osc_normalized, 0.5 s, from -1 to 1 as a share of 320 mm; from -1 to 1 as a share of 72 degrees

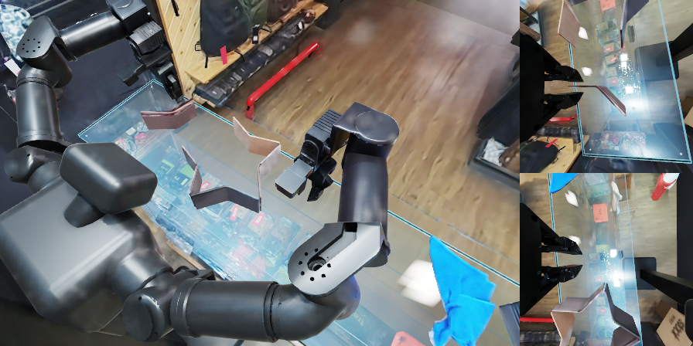R 420 -254 187, 0 1 -100, 0 100 1, 25. L 456 344 136, 14 -2 -99, 8 100 0, 25. Camera 48 -411 890, 40 35 -84, 66 -75 0

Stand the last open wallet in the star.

[0.000, 0.000, 0.000, 0.000, 0.000, 0.000, 0.49, 0.003, -0.004, -0.168, 0.000, 0.000, 0.000, 0.57]
